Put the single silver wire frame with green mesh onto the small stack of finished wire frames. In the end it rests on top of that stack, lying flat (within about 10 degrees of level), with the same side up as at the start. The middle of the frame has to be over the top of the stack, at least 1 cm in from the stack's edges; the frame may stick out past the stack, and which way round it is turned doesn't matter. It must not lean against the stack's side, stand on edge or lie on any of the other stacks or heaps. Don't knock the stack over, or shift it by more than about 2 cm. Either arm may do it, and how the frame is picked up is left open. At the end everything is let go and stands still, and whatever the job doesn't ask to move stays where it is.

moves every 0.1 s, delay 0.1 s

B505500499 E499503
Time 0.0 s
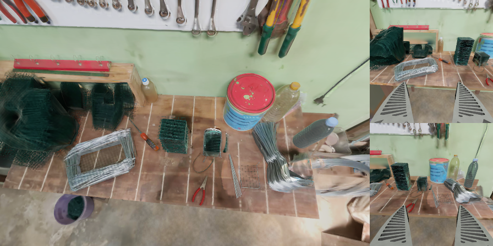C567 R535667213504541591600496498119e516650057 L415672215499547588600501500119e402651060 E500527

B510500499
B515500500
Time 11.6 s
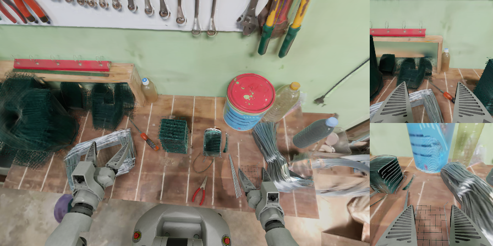C567 R559710283498561579600497505088e535654137 L419672301499547588600501500119e406651147 E500527

R499504499
R499504499
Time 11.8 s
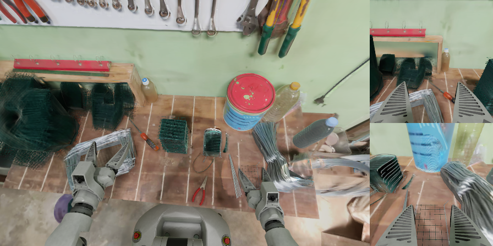C567 R559710283498561579600497505088e535654137 L419672301499547588600501500119e406651147 E500527

R499504499
R499504499
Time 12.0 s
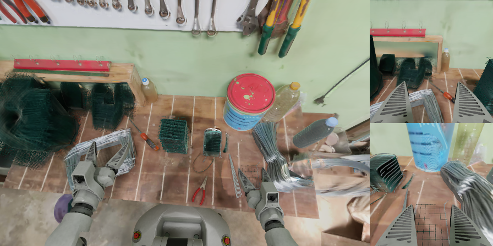C567 R559711283498561579600497505088e535654137 L419672301499547588600501500119e406651147 E500527

R499503499
R499503499
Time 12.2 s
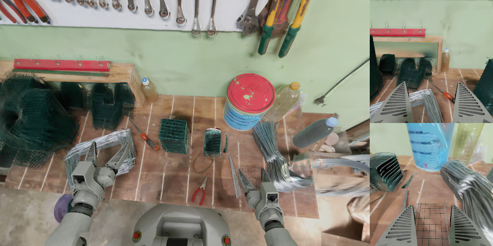C567 R559711283498561579600497505088e535654137 L419672301499547588600501500119e406651147 E500527

R498503498
R498504498
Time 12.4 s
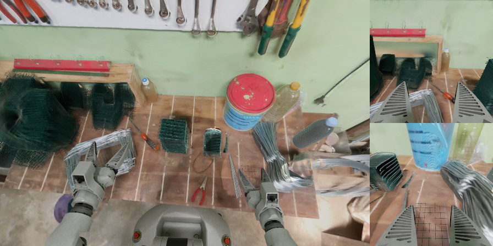C567 R559712283498561579600497505088e535654137 L419672301499547588600501500119e406651147 E500527

R499503499
R499503499
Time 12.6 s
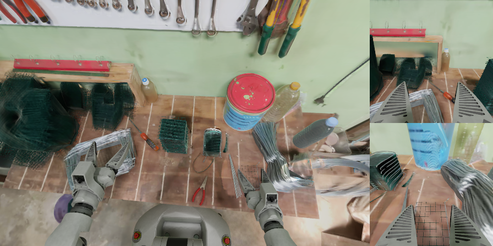C567 R559712283498561579600497505088e535654136 L419672301499547588600501500119e406651147 E500527

R499504499
R500500500
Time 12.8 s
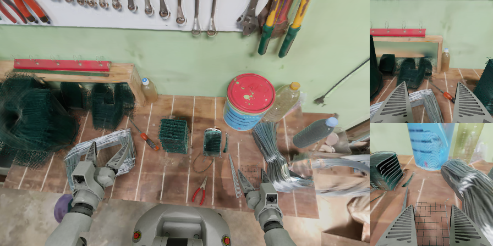C567 R559712283498561579600497505088e535654136 L419672301499547588600501500119e406651147 E500527

hold
hold
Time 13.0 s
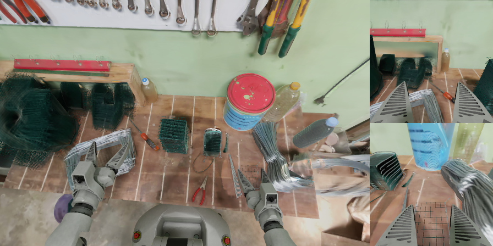C567 R559712283498561579600497505088e535654136 L419672301499547588600501500119e406651147 E500527

hold
R500502500500500500495
R500503499500499499495
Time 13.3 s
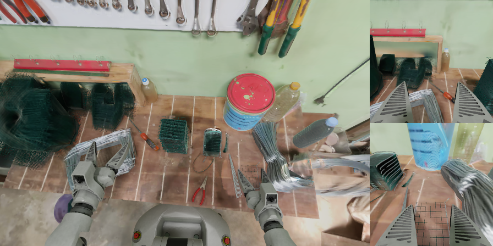C567 R559712283498561579600497505087e535654136 L419672301499547588600501500119e406651147 E500527

R499502499500499499494
R499502499499499500494
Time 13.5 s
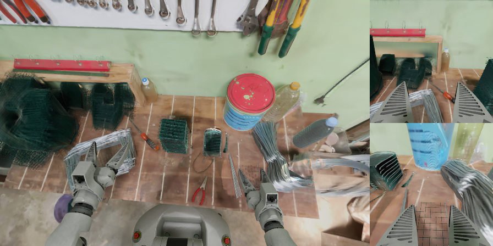C567 R559712283498561579600497505082e535654136 L419672301499547588600501500119e406651147 E500527

R498502499500500500495
R497502499500500500494
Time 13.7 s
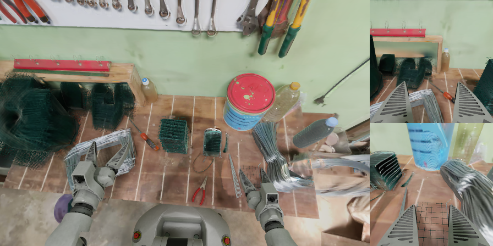C567 R560712283498561579600497505077e535654136 L419672301499547588600501500119e406651147 E500527

R497502499500500500494
R498502499499499500494
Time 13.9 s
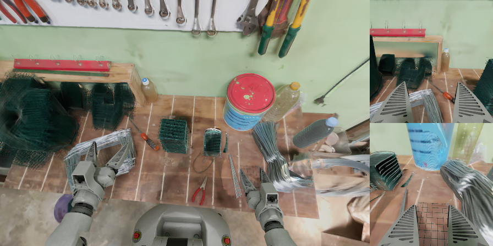C567 R560712283498561580600497505075e535654136 L419672302499547588600501500119e406651147 E500527

R498502499499499500494
R498502499500500500495
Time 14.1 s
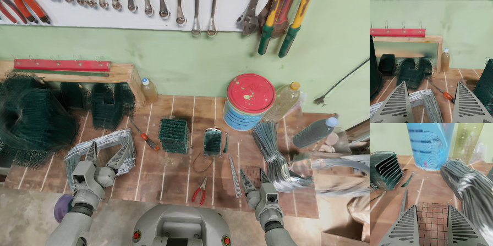C567 R560712283498561579600497505074e535654136 L419672302499547588600501500119e406651147 E500527

R498502499500500500507
R498502499
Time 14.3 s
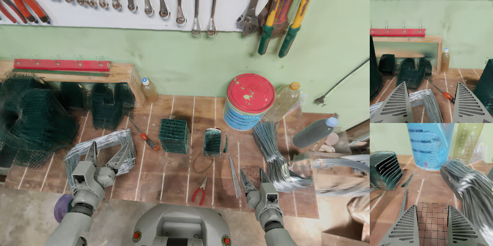C567 R559712283498561580600497505074e535654136 L419672302500547588600501500119e406651147 E500527

R499502499
R499502499
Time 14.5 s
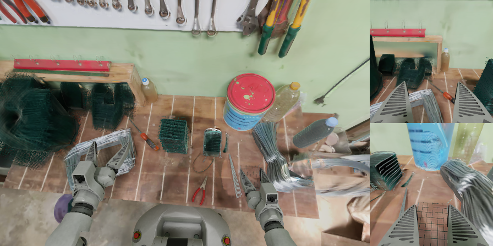C567 R559712283498561580600497505074e535654136 L419672302500547588600501500119e406651147 E500527

R497491500
R495479502
R493459506
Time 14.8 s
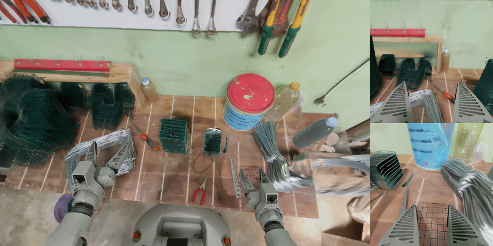C567 R559710282498562579600497505074e535654137 L419672302500547588600501500119e406651147 E500527

R492443510
R487439515
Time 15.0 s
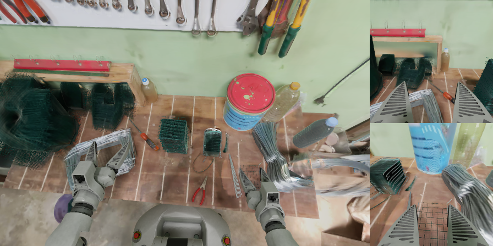C567 R557701283498562578600497505074e535653139 L419672302500547588600501500119e406651147 E500527

R483440518
R477456522
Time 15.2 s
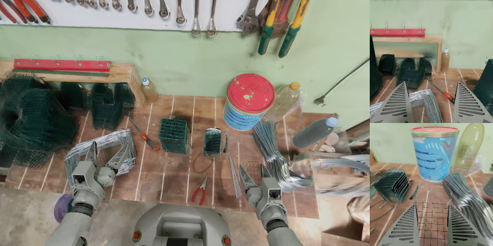C567 R553691286498562578600497505074e534651143 L419672302500547588600501500119e406651147 E500527

R475471525
R473481525
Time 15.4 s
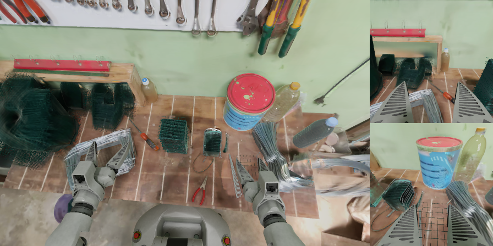C567 R548685290497562579600497506074e531648148 L419672302500547588600501500119e406651147 E500527

R484487517
R483491517
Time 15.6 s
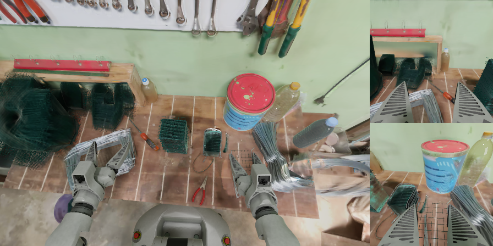C567 R544683294497561579600497506074e529646151 L419672302500547588600501500119e406651147 E500527

R479496521
R471493527
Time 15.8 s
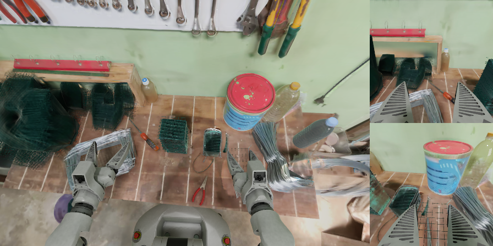C567 R540684297498562578600497505074e526644154 L419672302500547588600501500119e406651147 E500527

R482493519
R481492519
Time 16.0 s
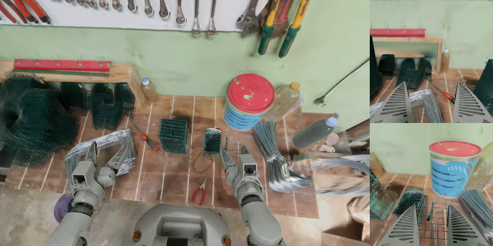C567 R536683301497562579600497506074e523642157 L419672302500547588600501500119e406651147 E500527

R478495523
R471493527
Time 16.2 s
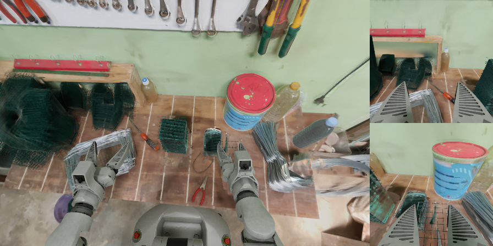C567 R532684305498562578600497505074e520639159 L419672302500547588600501500119e406651147 E500527

R482492519
R484495516
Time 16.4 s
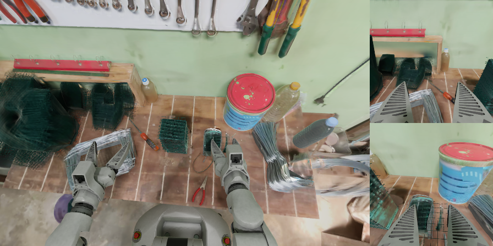C567 R527684309497562579600497506074e518636162 L419672302500547588600501500119e406651147 E500527

R485500516
R484501516
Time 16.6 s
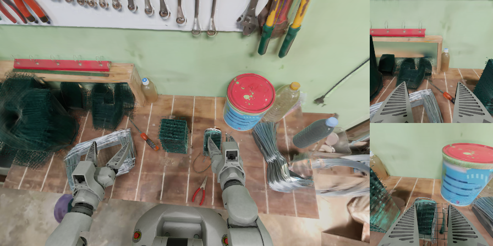C567 R524685311497562578600497505074e516633164 L419672302500547588600501500119e406651147 E500527

R488499514
R491498512
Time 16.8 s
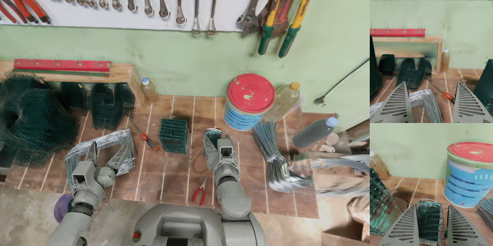C567 R521686313497562579600497505074e515631165 L419672302500547588600501500119e406651147 E500527

R492497510
R495496508
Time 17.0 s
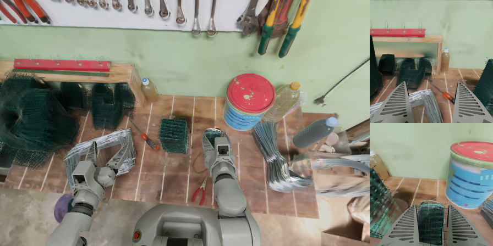C567 R520687315497562579600497506074e514629166 L419672302500547588600501500119e406651147 E500527

R498497506
R501499505
